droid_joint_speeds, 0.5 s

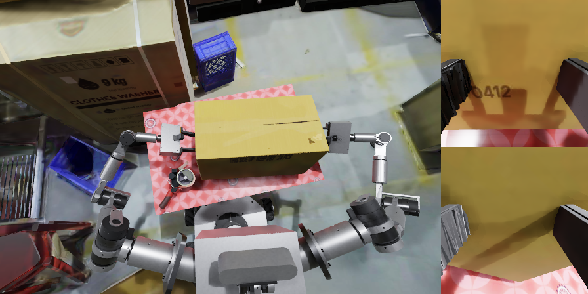R joints 98 -56 -64 -66 115 94 -119, 401 -391 178, 19 93 -30, 86 -1 51, 71. L joints 56 70 -79 -85 -99 68 53, 411 165 180, -5 -93 -36, -99 0 14, 72. Camera 103 65 1116, 28 -2 -96, -7 -100 0

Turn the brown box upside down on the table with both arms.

[0.22, 0.16, -0.14, 0.14, 0.08, 0.19, 0.64, 0.00, -0.16, -0.03, 0.00, 0.23, -0.26, 0.18, -0.42, 0.00]
